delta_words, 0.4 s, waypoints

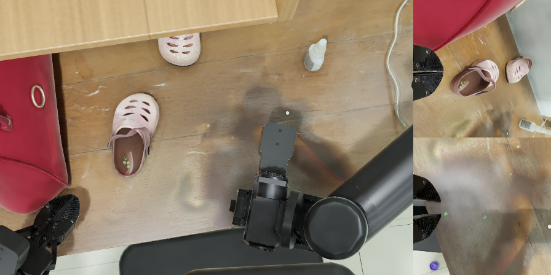R 81 1027 42, 0 100 5, 98 1 -20, 17. L -225 981 48, 39 62 69, 87 0 -49, 0. Camera 1069, 0 99 16, 100 0 0

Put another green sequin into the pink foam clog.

R right 8 down 1 near 4 tipright 1 open 1 L right 0 tipaway 0
